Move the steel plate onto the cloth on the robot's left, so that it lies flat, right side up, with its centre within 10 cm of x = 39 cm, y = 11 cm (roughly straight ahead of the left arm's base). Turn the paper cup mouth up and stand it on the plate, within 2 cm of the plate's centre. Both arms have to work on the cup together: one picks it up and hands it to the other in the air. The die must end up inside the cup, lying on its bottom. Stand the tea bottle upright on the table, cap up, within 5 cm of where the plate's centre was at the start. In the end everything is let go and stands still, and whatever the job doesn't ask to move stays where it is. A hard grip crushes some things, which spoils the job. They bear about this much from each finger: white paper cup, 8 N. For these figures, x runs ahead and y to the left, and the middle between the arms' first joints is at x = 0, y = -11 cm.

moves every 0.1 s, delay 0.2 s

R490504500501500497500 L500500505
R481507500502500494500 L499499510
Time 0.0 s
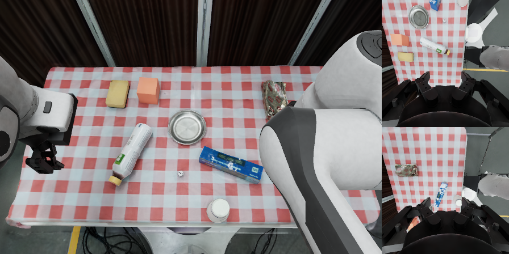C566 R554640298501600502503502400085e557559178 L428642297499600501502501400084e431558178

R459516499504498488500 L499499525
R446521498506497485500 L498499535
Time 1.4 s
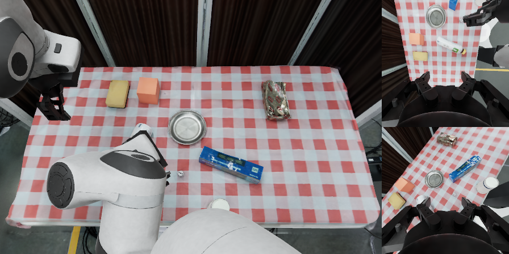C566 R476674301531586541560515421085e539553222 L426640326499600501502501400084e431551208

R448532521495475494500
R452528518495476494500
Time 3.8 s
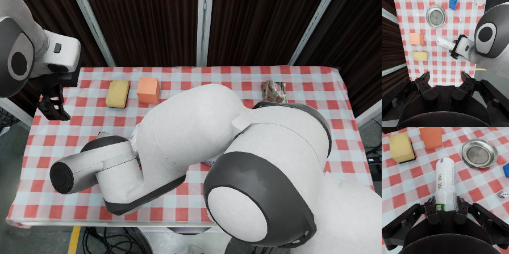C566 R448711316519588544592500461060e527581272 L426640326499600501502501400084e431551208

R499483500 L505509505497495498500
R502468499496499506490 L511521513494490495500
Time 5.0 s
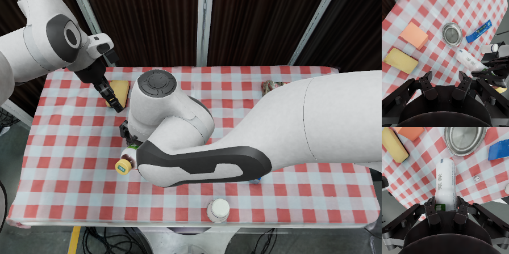C566 R465679309472595491583520447060e573567261 L445675345533591475553460425067e429562254

R516469503475502512490 L532533512489481492464
R514469505475501512490 L533533510490481492474
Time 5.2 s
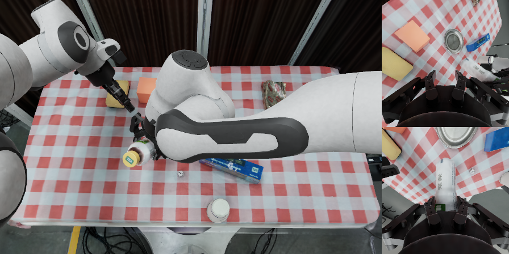C566 R469673308461588474579517441060e586575264 L451683348542586473560451437048e429567261

R514471507474501513490 L533534511490481491484
R514475508476500511490 L528530510491484492493
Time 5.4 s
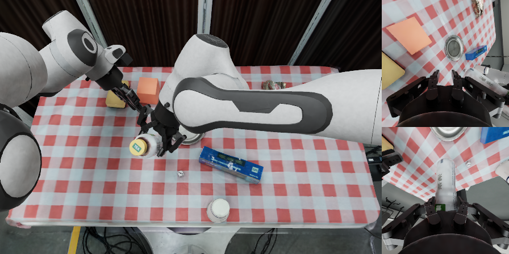C566 R473667309453579459576512437060e593582266 L458690350551581472565442450029e429572267

R512476507478499510490 L524524509493486494500
R505481504485499506490 L516514507495490497500
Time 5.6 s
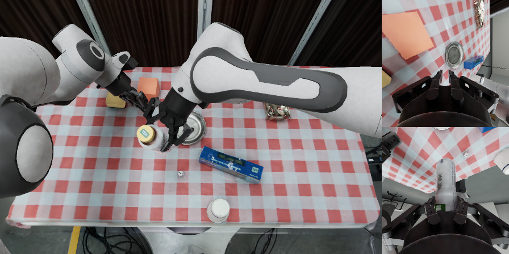C566 R476663311447565446575506434060e598589270 L464697351560576473567435464017e429576272

R502487502491499504490 L511508503497494498500
R500493499497500502490 L504503503499497499500
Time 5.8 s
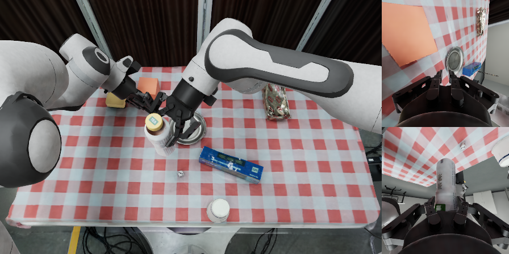C566 R479659312443553437575501434060e599594272 L469702353565572475567431473018e429580276

R500494498 L502500502
R500495500
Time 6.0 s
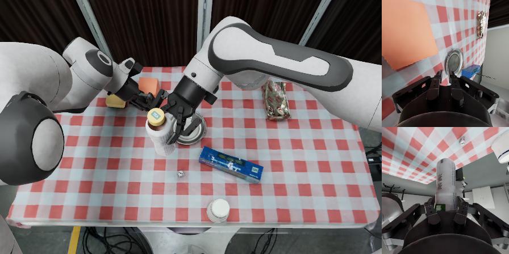C566 R479658313443549434575499434060e599596273 L470703353566571476567429477018e429581277

R500495499
R499495499
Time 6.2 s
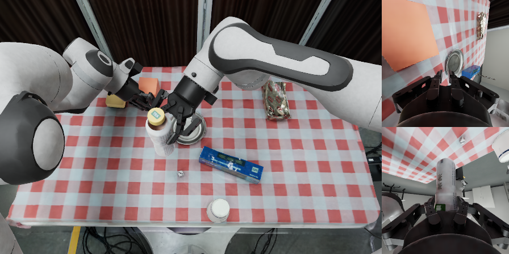C566 R479658313442549434575499434060e599596273 L470704354566571476567429477018e429582277

R499495499
R500496499
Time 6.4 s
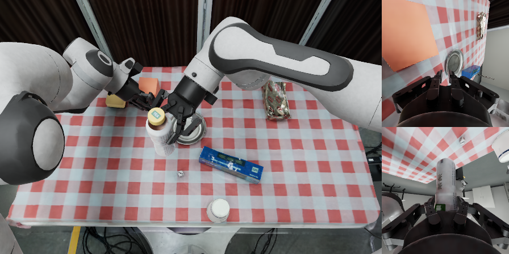C566 R479657313442548434575500434060e599596273 L471703354567571476567429477018e429582277

R501498499
hold
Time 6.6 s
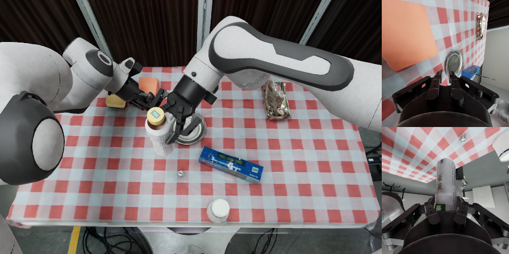C566 R479657313442548434575500434060e600596273 L471703354567571476567429477018e429581277

hold
hold
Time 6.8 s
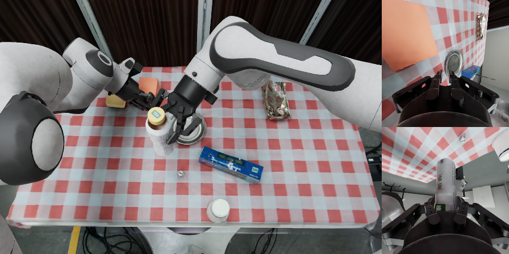C566 R479656313442548434575500434060e600596273 L471703354567571477567429477018e429581277

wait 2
L509510496
L519519492
L524523491
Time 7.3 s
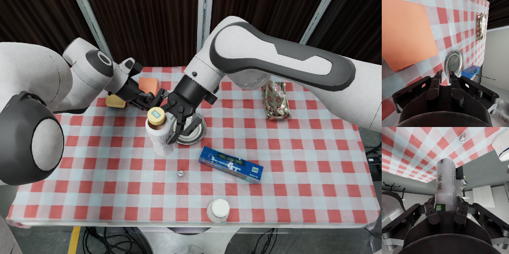C566 R479656312442548434575500434060e600596273 L471704353567571477567429477018e429582277

L521518493
L512507497
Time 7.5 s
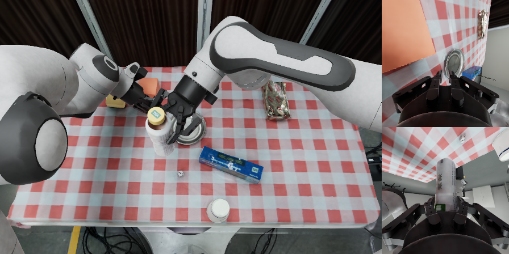C566 R479656312442548434575500434060e600596273 L476708351567571476567429477018e431583278

L507503497
L503501499500500500482
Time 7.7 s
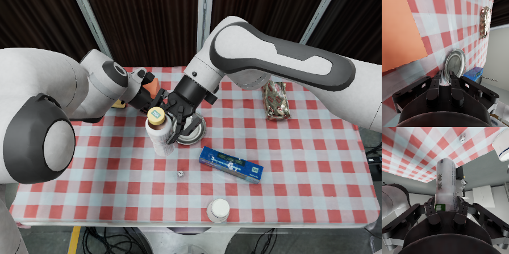C566 R479656312442548434575500434060e600596273 L480711350567571477567429477018e432584278

L502501500500501500482
L500501501500501500485
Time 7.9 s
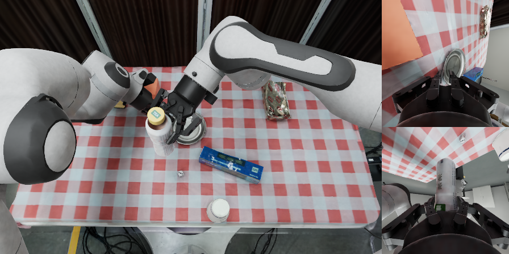C566 R479656312442548434575500434060e600596273 L481711350567571477567429477016e432584278

L500501500500500500494
hold
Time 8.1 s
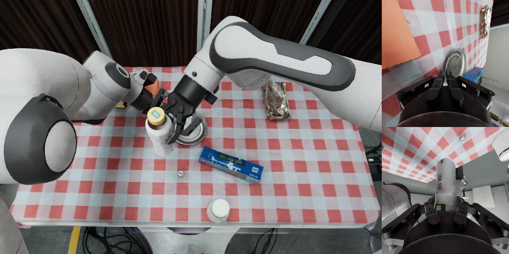C566 R479656312442548434575500434060e600596273 L481711350567571477567429477005e433584278

hold
hold
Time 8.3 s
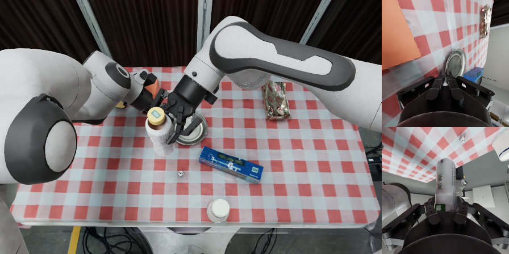C566 R479656312442548434575500434060e600596273 L481712349567571477567429477004e433584279

hold
L500490500
L500480500
R506498506500501500490 L491471493499508500496
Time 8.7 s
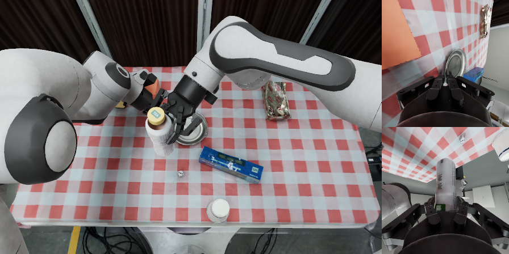C566 R479656312442548434575500434060e600596273 L481711350567571477567429477004e433583278

R512497511500502500490 L481472485499516500496
R528493524500506500490 L461484473499523500496
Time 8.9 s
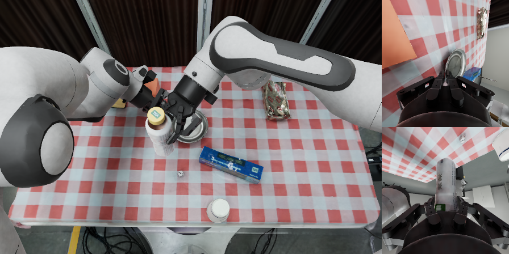C566 R479656313442548434575500434060e600596273 L481706349567571476566429475004e432581277

R539490531500509500490 L447495464500527500496
R538503538500509500490 L441501456499529501496
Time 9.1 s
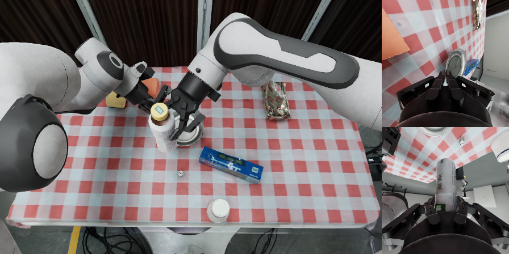C566 R482655316440548436573500432060e601596272 L476701345562571466562429466004e431579275

R528517537500508500490 L444500458499529501496
R509541537500509500490 L456507465500526501496
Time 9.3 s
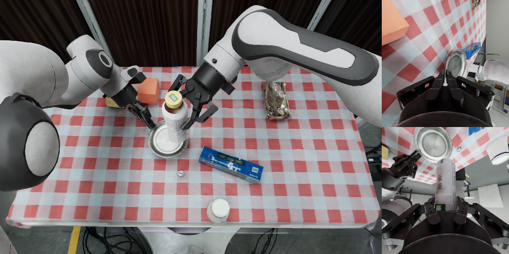C566 R491654324436548441567500426060e603595270 L464701337554570454553429454004e429578274

R501550536500510501490 L463516472500523500496
R499552529500509501490 L480523484500515500496
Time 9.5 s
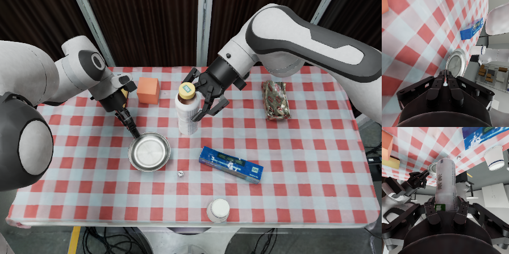C566 R496659332432549445562499422060e604597270 L453701328542571443542429444004e428578273

R500547524501508500490 L492523495499507501496
R500531513501504500490 L500517501
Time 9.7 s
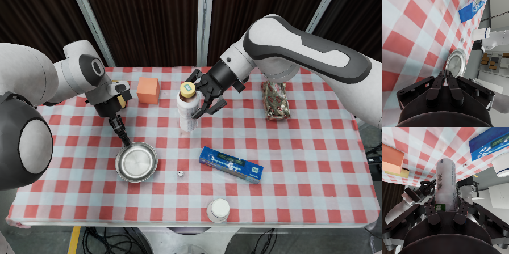C566 R496670339428548450556499417060e603602274 L446705323534570438533429438004e427579274

R499520504501501500490 L500513501
R500508500 L499507500
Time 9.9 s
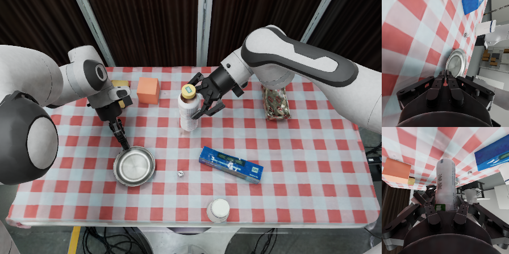C566 R496679344425548455552500414060e602606276 L445709322531570436531429437004e427581276

R500503500 L499502500
hold
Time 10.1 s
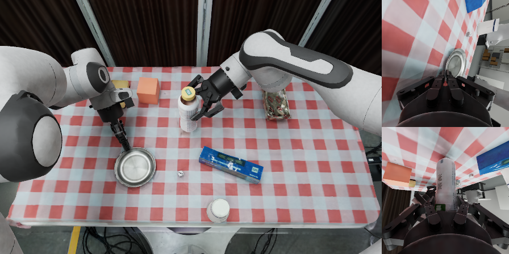C566 R496682344425548455551500414060e602607277 L445712322531570436531429437004e428582277

hold
hold
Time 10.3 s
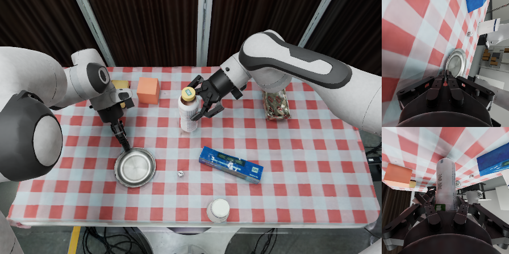C566 R496682344425548455551500414060e602607277 L445712322531570436531429437004e428583278

hold
R501507499 L499499500
R500513500 L499498500
R500514500 L500498500500501500514
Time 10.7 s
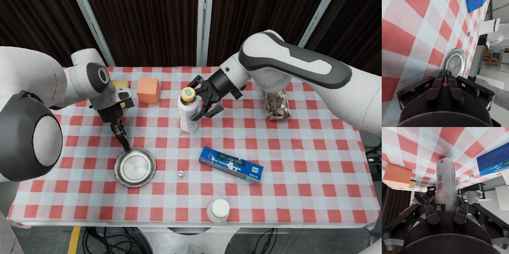C566 R496683344425549455551500414060e602608277 L445712322531570436531429437004e428583277

R499511501 L500499500500501500507
R499505501 L500501500500500500506
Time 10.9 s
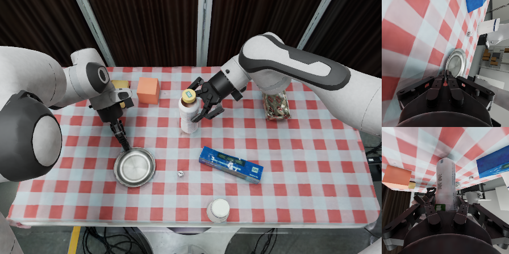C566 R497685344425548455551500414060e602609278 L445712322531571436531429437004e428582277

R499504502
R499504501500500500525
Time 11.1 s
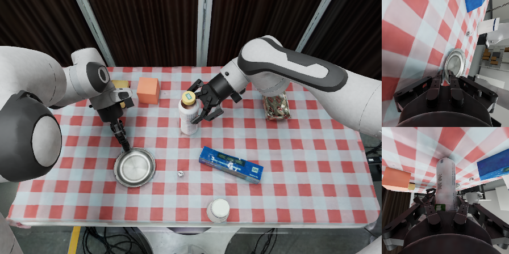C566 R496687344425548455551500414060e602610278 L445711322530571436531429437012e428582277

R500504501500500500525
R500504501500500500525
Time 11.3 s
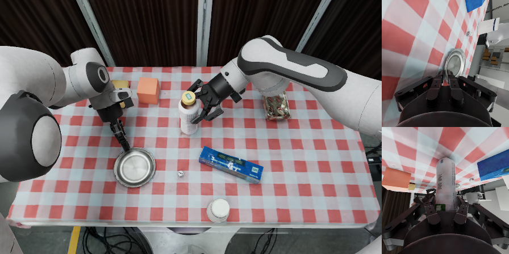C566 R496687344425548455551500414060e602610278 L445711322530570436531429437011e427582277

R500503500500500500519
R500503500500500500510
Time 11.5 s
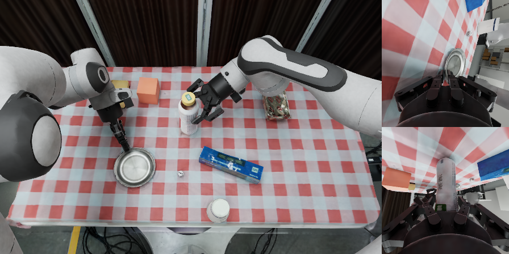C566 R496687344425548455551500414070e602610278 L445711322530570436531429437011e427582277

R500504500
R500504500
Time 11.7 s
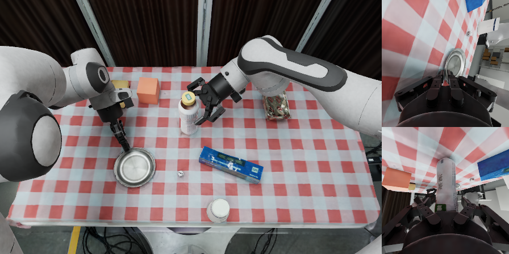C566 R496687344425548455551500414084e602610278 L445712322530570436531429437011e427582277

R499502500
hold
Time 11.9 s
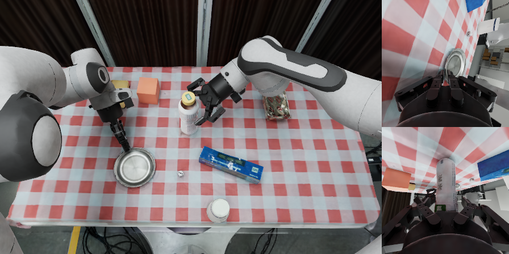C566 R496688344425548455551500414085e602610278 L445712322530571436531429437011e427582277

hold
hold
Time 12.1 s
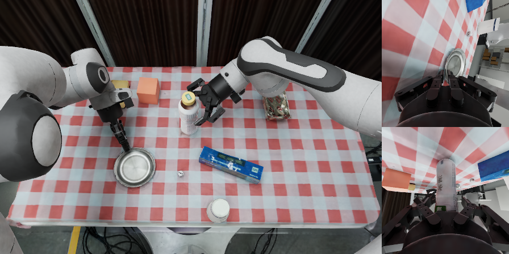C566 R496688344425548455551500414085e602610278 L445712322530571436531429437011e427582277

hold
R504499502 L497494507
R507498504 L493489515
R514495507 L494481518501501500500
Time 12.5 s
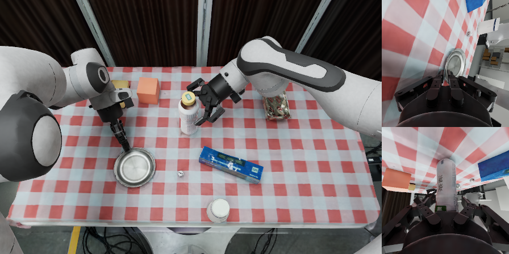C566 R496688344425548455551500414085e602610278 L445712323530571436531429436011e427583277

R518494509 L496479516503502501500
R521493510 L515480495506502502540
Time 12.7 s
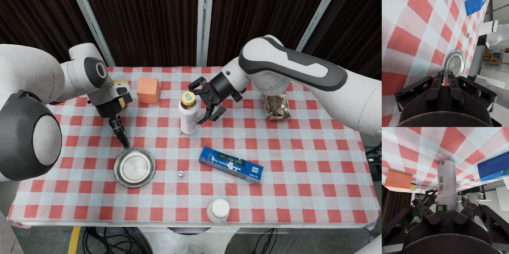C566 R498687346425548455551500414085e602610278 L444709326531571437531430436011e427583278

R520493510 L531481477509503503540
R522492512 L546487458512504505540
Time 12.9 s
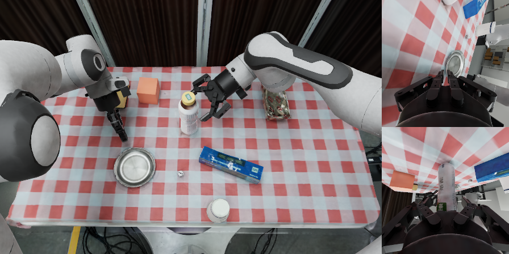C566 R502686348425548455551500414085e602610278 L444704329529573439531432433012e428580276

R525491514 L549490453514504505540
R525490514 L549492452515504505540
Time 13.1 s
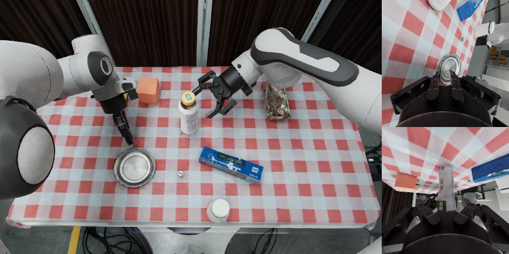C566 R506685350425548456551500414085e602610278 L452701324526578443530438428027e431573268

R523490512 L548492454515503505540
R514489506 L550492456514504504535
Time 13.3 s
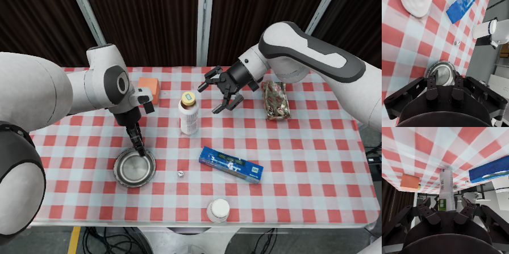C566 R512682354425548456551500414085e602610278 L463699314521585451530447421045e436564258

R507487502 L551493457514504504526
R500489498 L552493460514503505517
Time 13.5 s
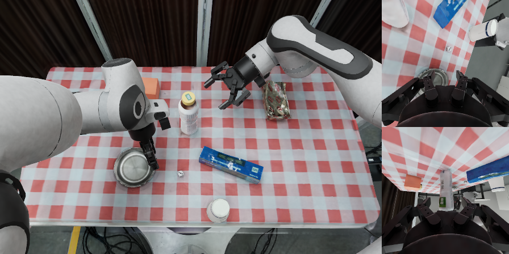C566 R517680356425548455551500414085e602609278 L477696303515591462528459413067e439557244

R499492498 L553492461515504505509
R500497498 L554492462514504505500
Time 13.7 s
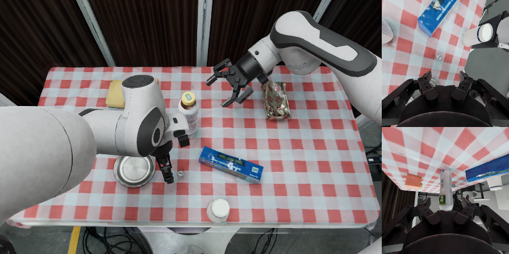C566 R517678356425548455551500414085e602608277 L486695296512594469528466410080e441555237

R501499498 L553494464514504505500
L550494468513504505500
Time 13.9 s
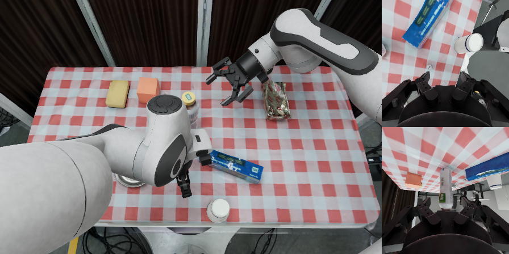C566 R517676356425548455551500414085e602607277 L498693288508597478526477406084e443553230

L547494471513503504500
L531495481509502503500
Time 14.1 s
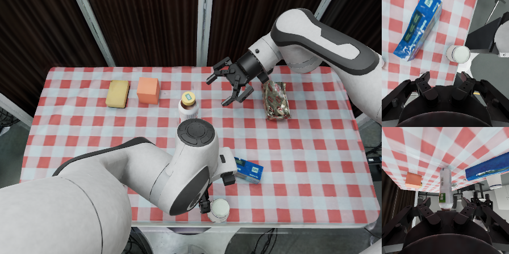C566 R517676356425548455551500414085e602607277 L510692280504599488523487404084e445553225

L519498489506501502500
L505501499
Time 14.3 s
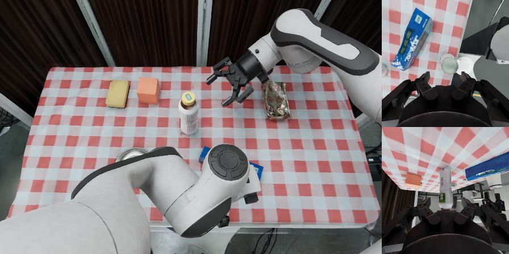C566 R517676356425548455551500414085e602607277 L520690274502600496521496402084e447553223

hold
hold
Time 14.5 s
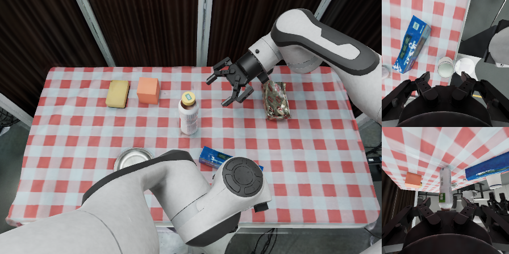C566 R517676356425548455551500414085e602607277 L522690273500600499521499402084e447553223

hold
hold
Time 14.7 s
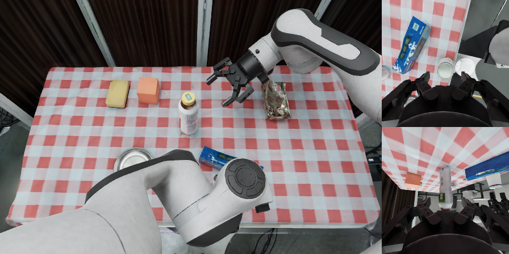C566 R517676356425548455551500414085e602607277 L523690273500600500521500402084e448553223

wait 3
L498518499
L497537499
L499546499
L502538502
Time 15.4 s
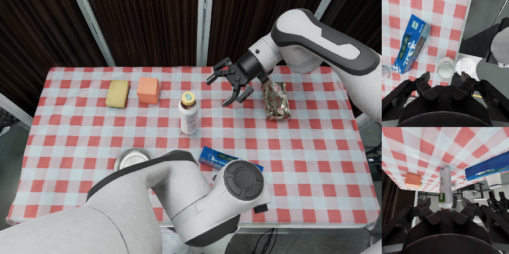C566 R517676356425548455551500414085e602607277 L521697272500600500520500402084e450555229

L502519503501500500474
L502510501500500501474
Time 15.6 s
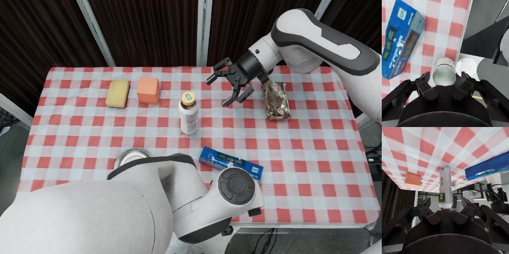C566 R517676356425548455551500414085e602607277 L521706272500600499521499402084e454557236

L501503500500500500477
L501502501500500500487
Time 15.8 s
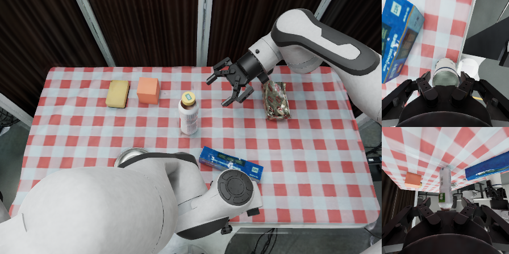C566 R517676356425548455551500414085e602607277 L522708272500600500520500402076e455558238

hold
hold
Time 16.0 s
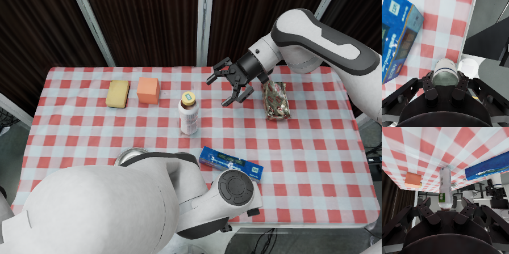C566 R517676356425548455551500414085e602607277 L522708272500600500520500402060e455559239

hold
hold
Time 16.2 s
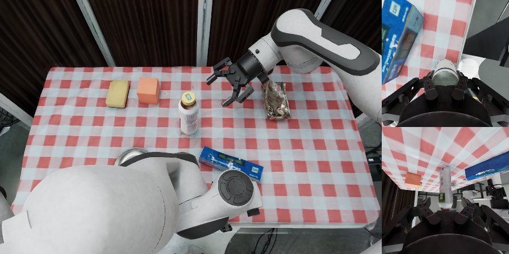C566 R517676356425548455551500414085e602607277 L522708272500600500520500402059e455559239

L500492500
L500482500
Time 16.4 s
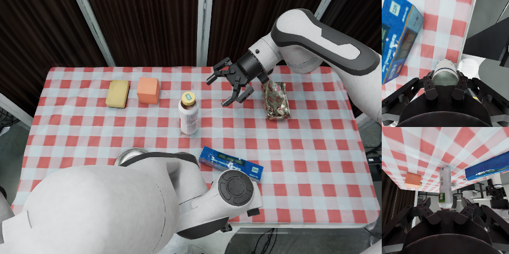C566 R517676356425548455551500414085e602607277 L522708272500600500520500402059e455559239

R500497498497502501500 L498475503496498497500
R499495495495504501500 L494476505492496493500
